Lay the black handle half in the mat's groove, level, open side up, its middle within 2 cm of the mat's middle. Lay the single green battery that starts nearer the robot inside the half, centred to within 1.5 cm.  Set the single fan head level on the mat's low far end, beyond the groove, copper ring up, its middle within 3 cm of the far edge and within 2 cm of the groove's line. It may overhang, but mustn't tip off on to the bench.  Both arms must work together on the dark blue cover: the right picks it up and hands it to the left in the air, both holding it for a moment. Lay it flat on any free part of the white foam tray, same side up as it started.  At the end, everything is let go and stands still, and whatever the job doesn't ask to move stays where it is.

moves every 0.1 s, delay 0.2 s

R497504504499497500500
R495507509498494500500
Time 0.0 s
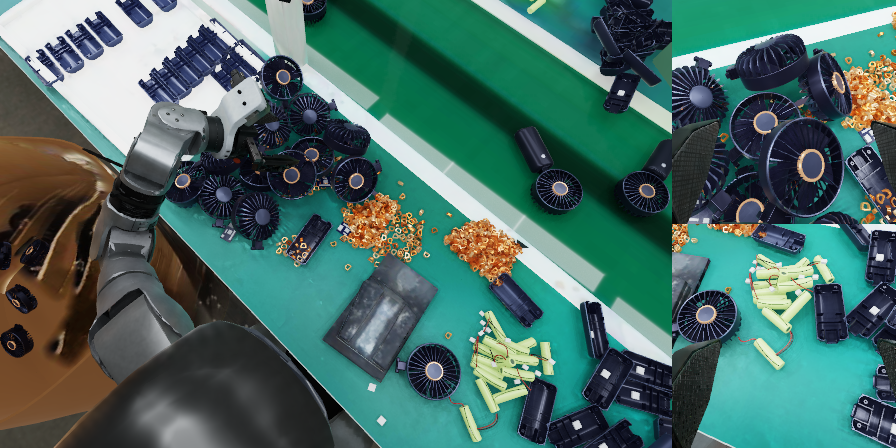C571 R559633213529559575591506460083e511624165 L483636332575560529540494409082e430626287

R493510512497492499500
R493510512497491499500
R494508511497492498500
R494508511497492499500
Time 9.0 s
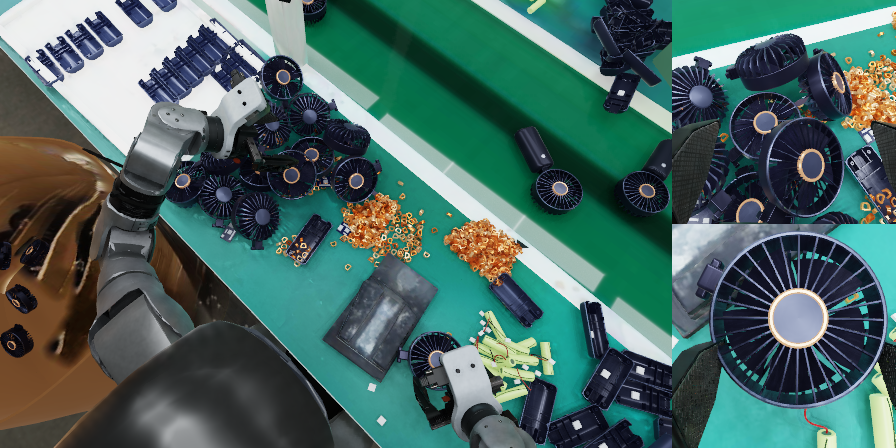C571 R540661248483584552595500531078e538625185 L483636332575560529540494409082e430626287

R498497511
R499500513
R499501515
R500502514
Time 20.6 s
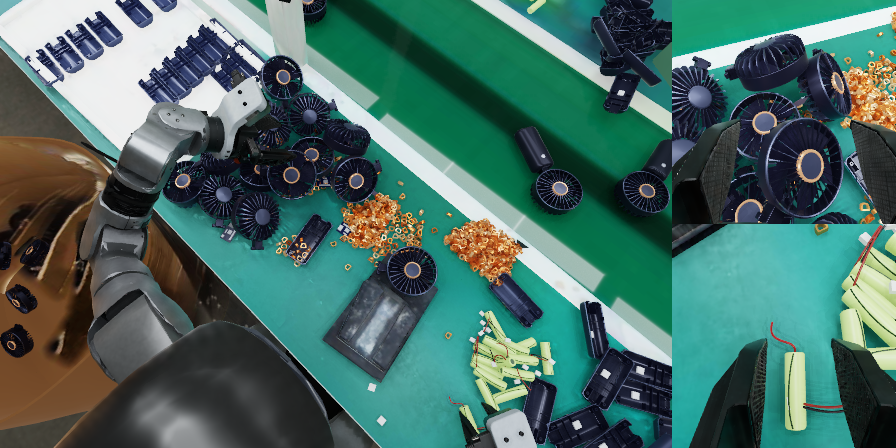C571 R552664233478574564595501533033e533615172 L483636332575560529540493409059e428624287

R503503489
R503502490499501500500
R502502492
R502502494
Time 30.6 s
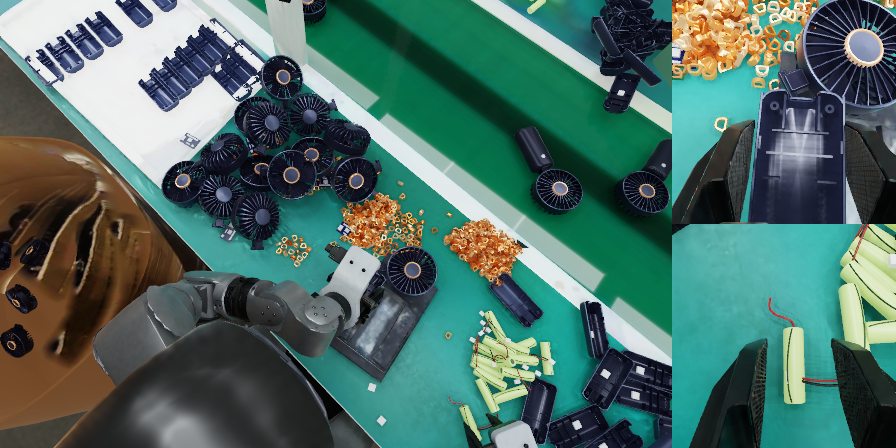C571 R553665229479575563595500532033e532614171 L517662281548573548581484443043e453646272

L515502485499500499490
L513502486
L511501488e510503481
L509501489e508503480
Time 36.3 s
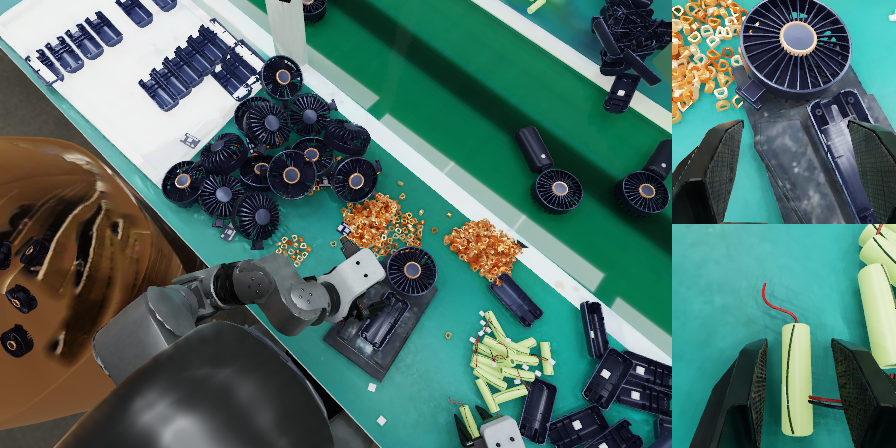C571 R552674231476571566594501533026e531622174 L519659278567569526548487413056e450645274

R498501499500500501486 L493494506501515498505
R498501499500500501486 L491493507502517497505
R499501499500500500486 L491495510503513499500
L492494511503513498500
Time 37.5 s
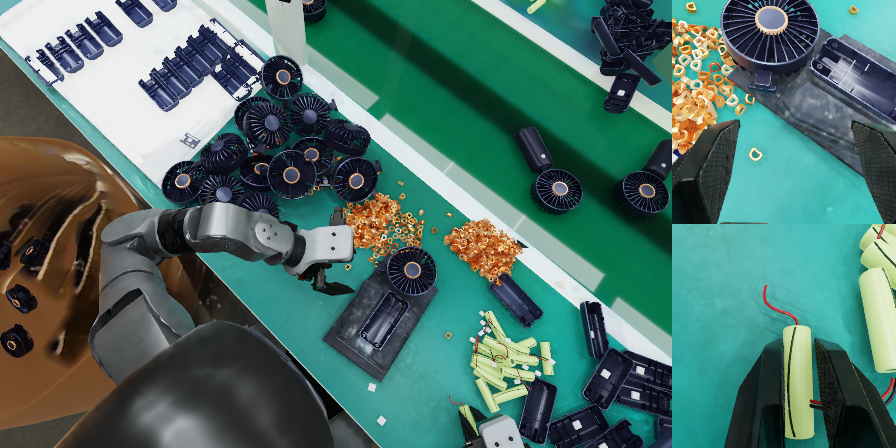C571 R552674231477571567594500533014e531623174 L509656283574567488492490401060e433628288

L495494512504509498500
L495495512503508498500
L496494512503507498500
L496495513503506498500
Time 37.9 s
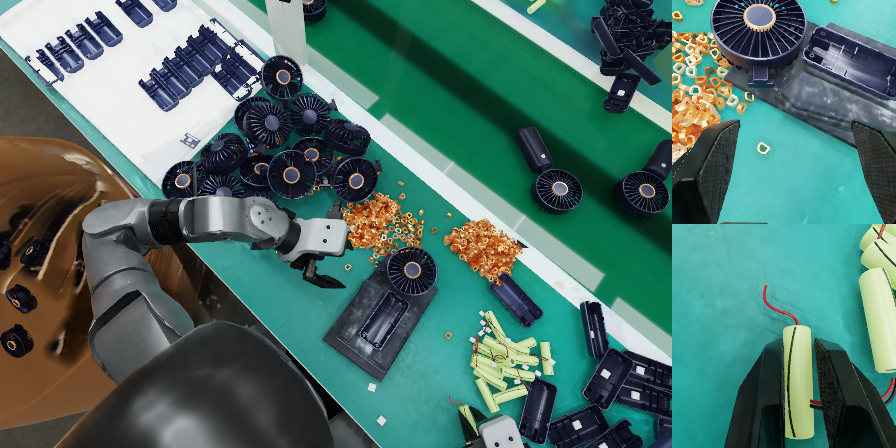C571 R552674231477571567594500533014e531623174 L507655285572566478478492403060e430623289

L496495512503505498500
L497495512503505498500
L496495512503505499500
L498495511503503499500
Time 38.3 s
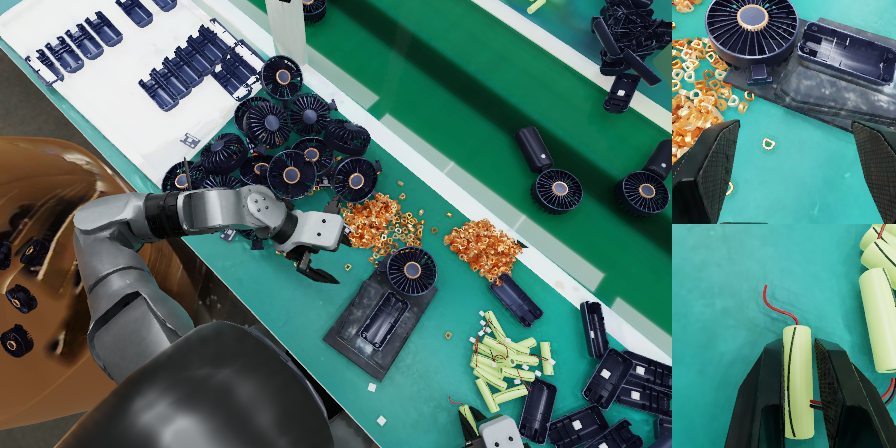C571 R552674231477571567594500533014e531623174 L505655286571565472468493405060e429620290

L498495511504502498505
L498495511504503498505
L497495512504504499500
L496495512503504499500
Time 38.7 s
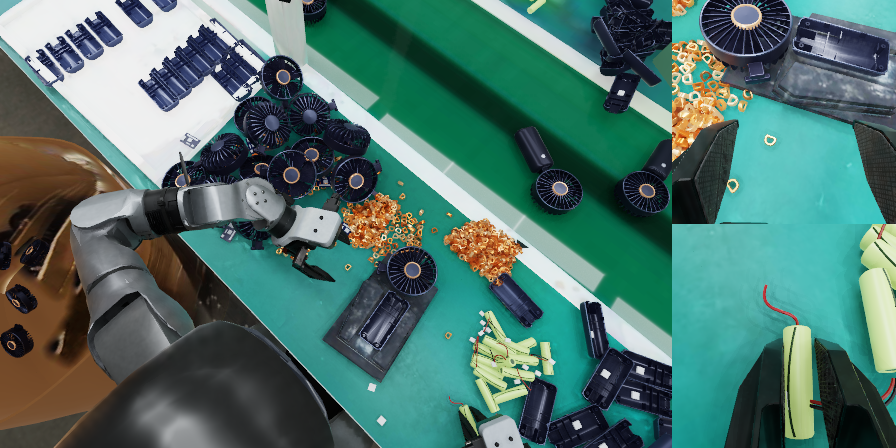C571 R552674231477571567594500533014e531623174 L504654287569564468462494408063e428619290

L496494512503504499500
L497494513503504498500
L497495513503504498500
L498495512504503498500
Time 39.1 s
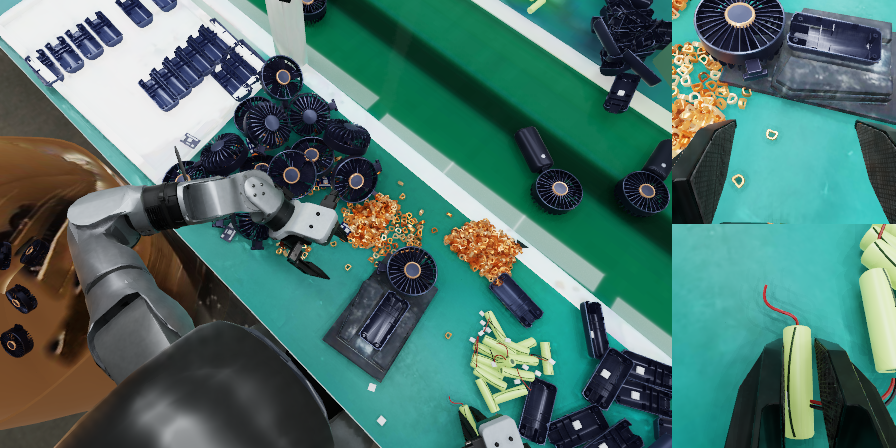C571 R552674231477571567594500533014e531623174 L502654288567565463456495411064e428618291

L499495510503501499500
L500495509503499499500
L501495509503498499500
L501495509503498499500
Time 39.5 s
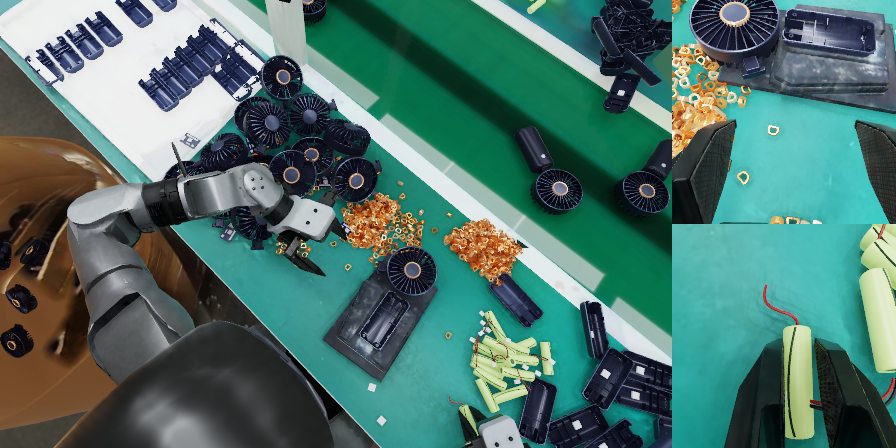C571 R552674231477571567594500533015e531623174 L501654288565564460451496413064e428617291

L501495509503498499500
L501495508
L501497506
L501498503
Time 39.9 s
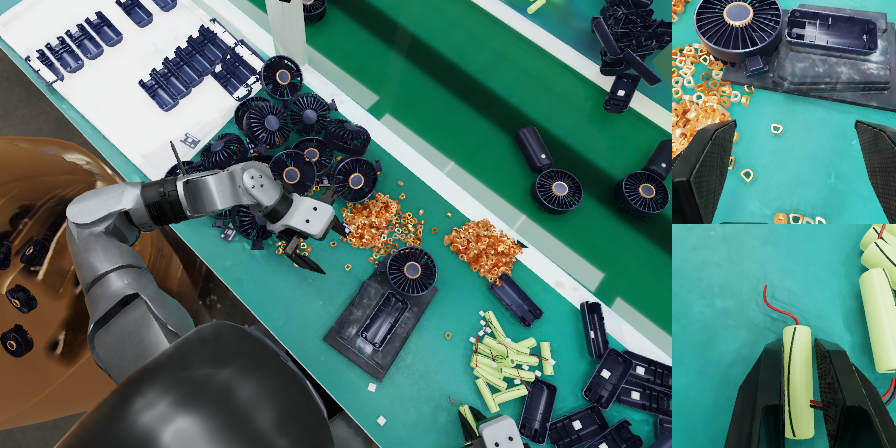C571 R552674231477571567594500533015e531623174 L501653289566565461451497413064e428617291

hold
hold
hold
hold
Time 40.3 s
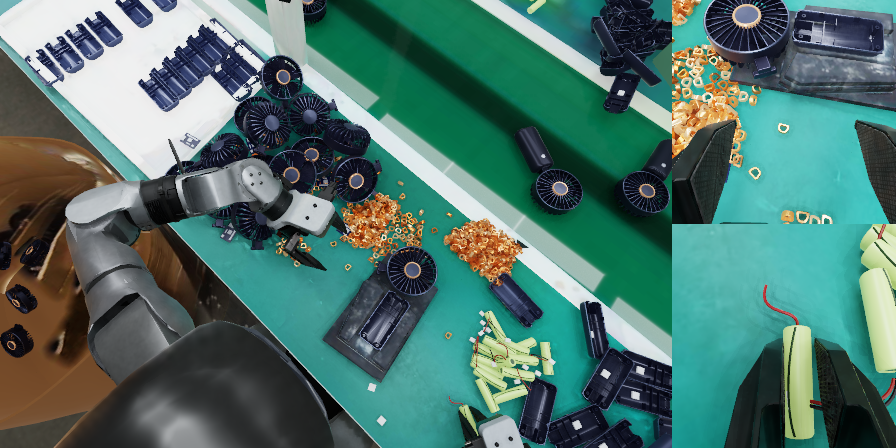C571 R552674231477571567594500533015e531622174 L502652290566565463452498412064e428617291

R500488500
R500475500
R499464505500503500490
R500457515503505499490
R496469519503507499490
R495481520503508499490
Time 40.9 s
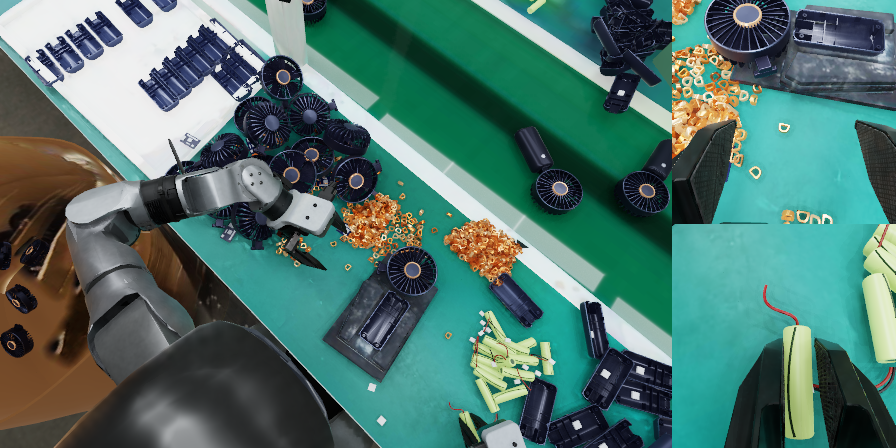C571 R551669230476573565595504531015e531618171 L502653291566565463452498412064e428617291

R493490520503509499490
R493493518502509499490
R494494516502508499490
R494495515502508499490
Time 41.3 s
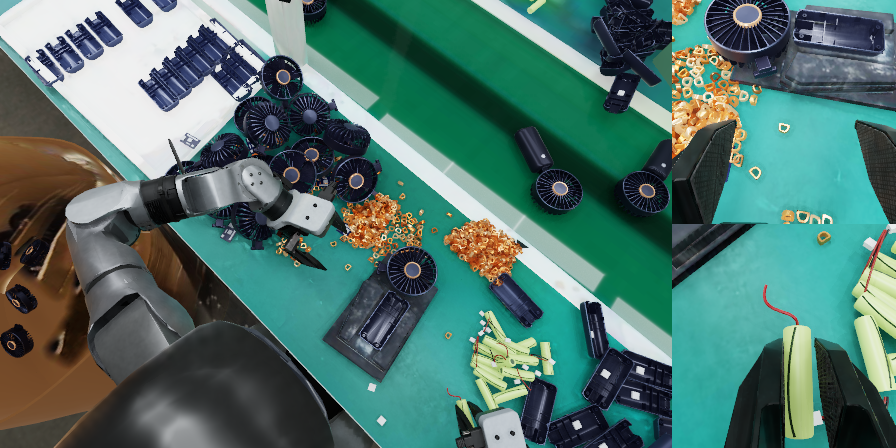C571 R548664235482572567598504522015e530615170 L502652291566565463452498412064e428617291

R493496516502509500490
R492496517502509500490
R491496517502509500490
R492496514501507500490
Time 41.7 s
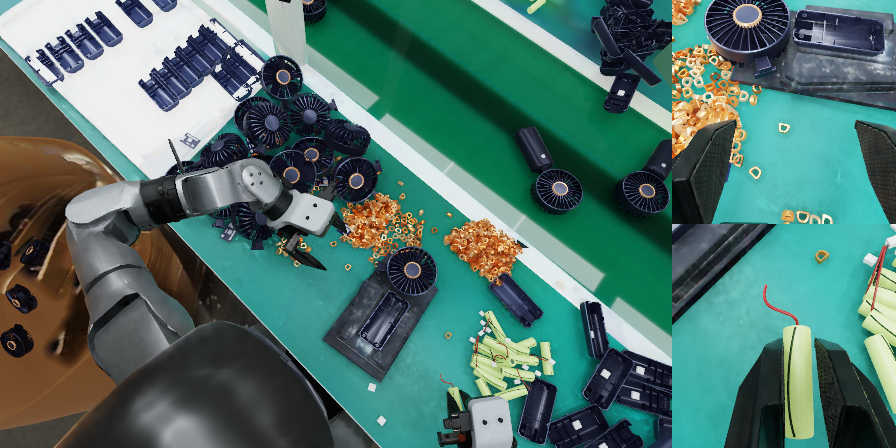C571 R545663239489571570599505511015e529617170 L502652290566565463452498412064e428617291

R492496514501507500490
R492497515501507500490
R490497516502508500490
R489497515501508500490
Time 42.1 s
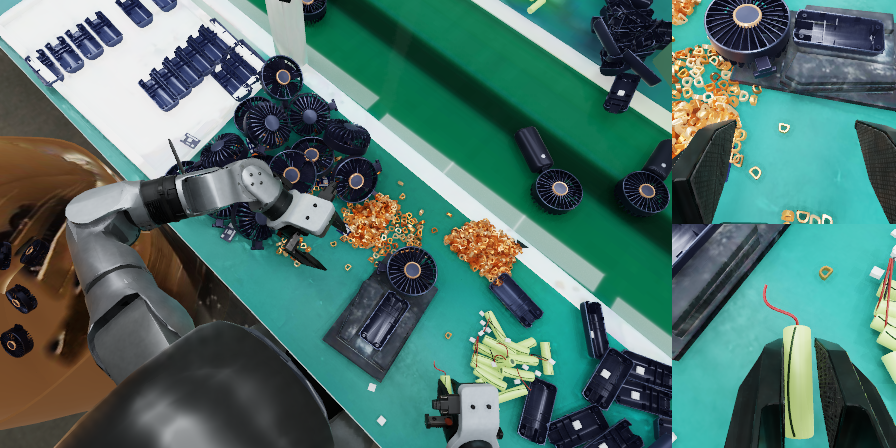C571 R542663244496571570600506500015e528621171 L502652290566565463452498412064e428617291

R491497512501507500490
R491497513501506500490
R491497514501507500490
R489497516501508500490
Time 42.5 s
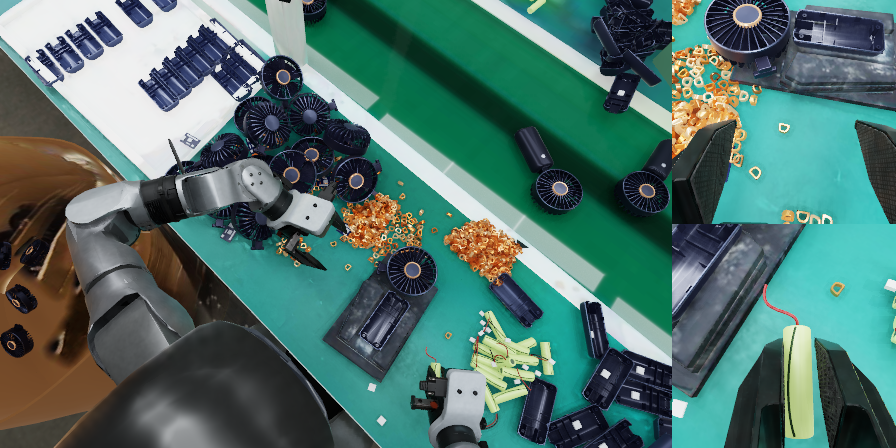C571 R539664248502570571599507490015e527627175 L502652290566565463452498412064e428617291

R488498515500508500490
R490498511500506500490
R490498511500506500490
R490497512501507500490
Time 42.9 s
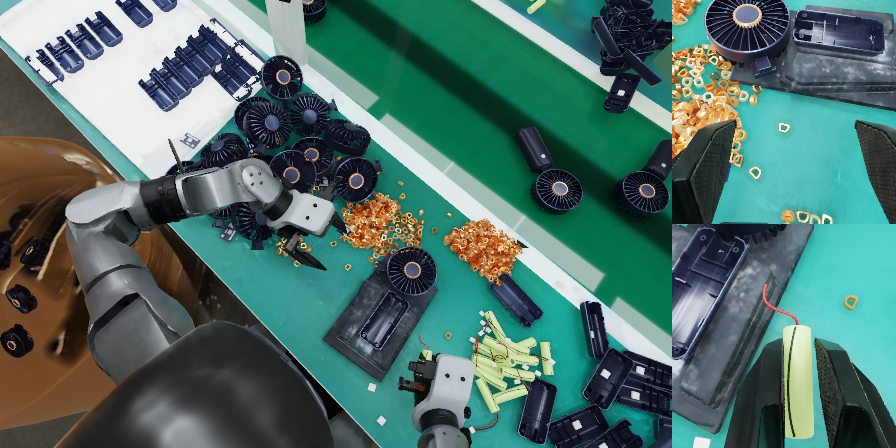C571 R536664253509570571597509479015e524633180 L502652290566565463452498412064e428617291

R488496515501507500490
R488497515501507499490
R490497512501505499490
R490497512501505500490e497506512
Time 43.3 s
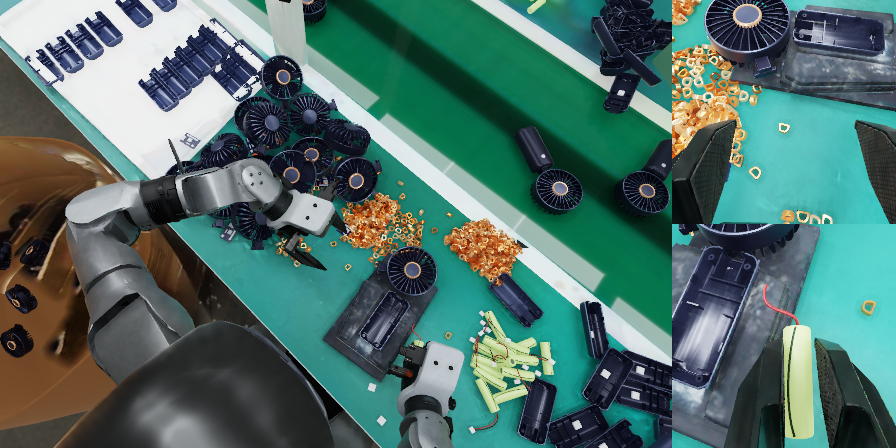C571 R533664256515571569594510469015e521639186 L502652290566565463452498412064e428617291

R491496513501506499490e499505512
R488496515502506501490
R489497513502506501490
R490497512502505500490
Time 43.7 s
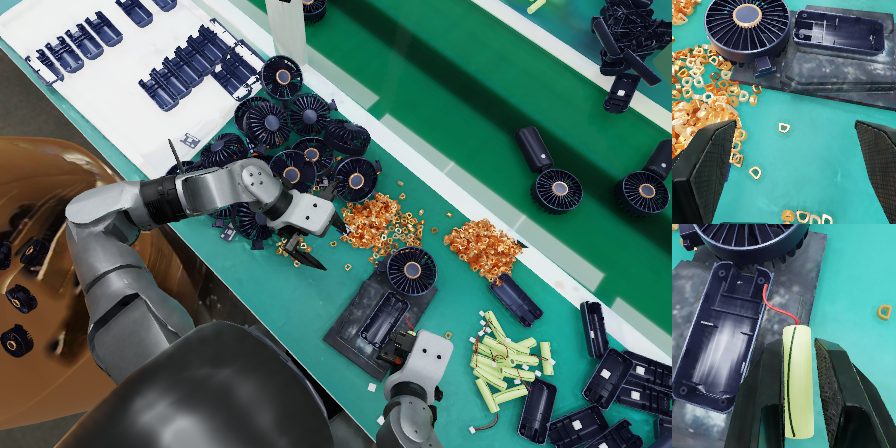C571 R530664260521571567592510461015e518642190 L502652290566565463452498412064e428617291

R492497511501504500490
R494496510501503499490
R495496509501502499490e501501507
R494497508501502499490e501501505
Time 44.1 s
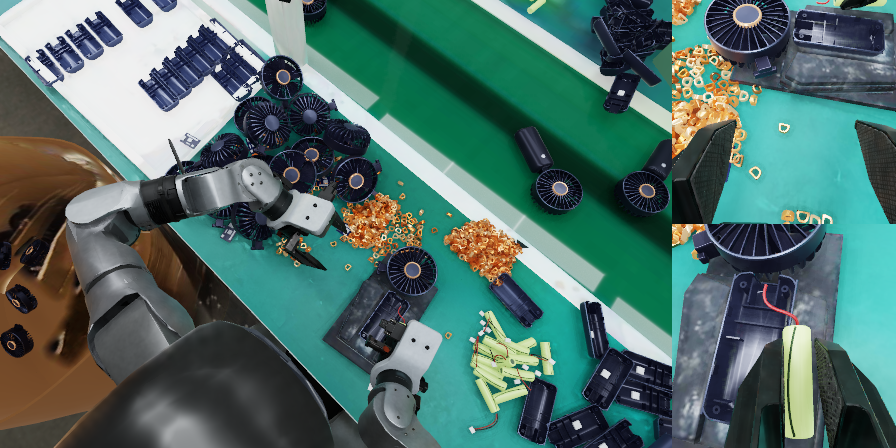C571 R527664263525571566588511454015e514645194 L502652290566565463452498412064e428617291

R493496509502502500490
R493496509502502500490
R494495509502502500490
R495495509502502499490
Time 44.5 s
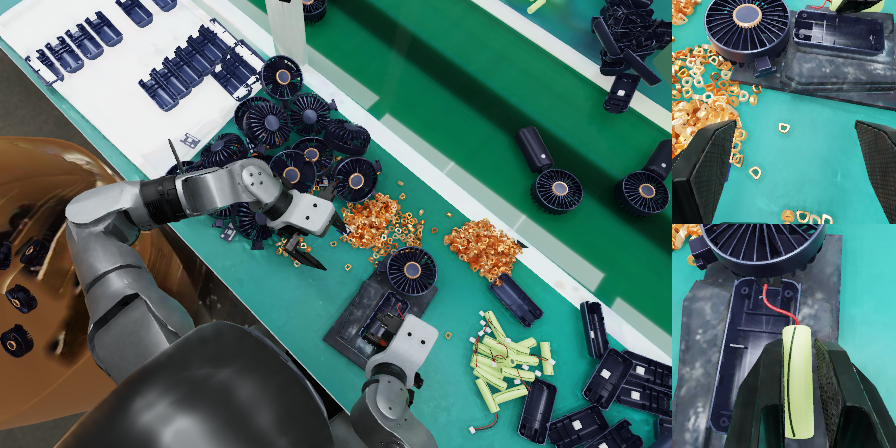C571 R526665264528572564586511451015e513645196 L502652290566565463452498412064e428617291

R495495508502502499490
R495495508502502499490
R494495509502502500490
R494495509502502500490
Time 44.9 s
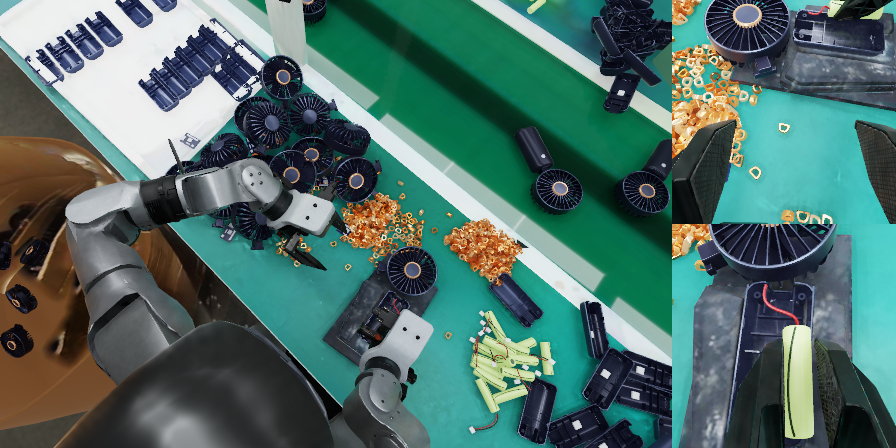C571 R525665266529572563584511448015e511646199 L502652290566565463452498412064e428617291

R495495509502502499490
R495495508502502499490
R495495508502502499490
R494495508
